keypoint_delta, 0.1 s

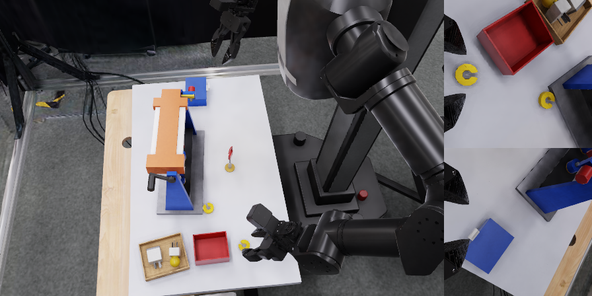R -13 1000 993, -38 86 -33, -65 0 76, 44. L 75 1139 394, -47 84 28, 51 0 86, 49. Camera 1192, 0 85 53, 100 0 0

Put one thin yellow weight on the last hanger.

R500500500503500497497500503 L497510502503499504498499497
